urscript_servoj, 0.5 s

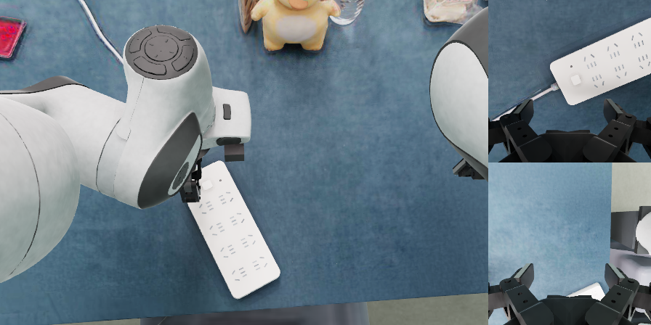R joints 0 -40 0 -154 1 112 46, 321 -246 300, -5 1 -100, -100 2 5, 85. L joints -17 -3 -8 -157 0 153 19, 363 85 105, 1 1 -100, -100 -2 -1, 85. Camera 96 13 841, 34 -1 -94, -3 -100 0
servoj([0.0062, -0.6930, 0.0050, -2.6866, 0.0132, 1.9467, 0.8049]) # right
rq_move(0) # right
servoj([-0.2944, -0.0594, -0.1399, -2.7356, 0.0012, 2.6772, 0.3313]) # left
rq_move(0) # left

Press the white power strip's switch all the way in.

servoj([-0.3232, 0.0172, -0.1563, -2.7341, -0.0010, 2.7490, 0.2876]) # left
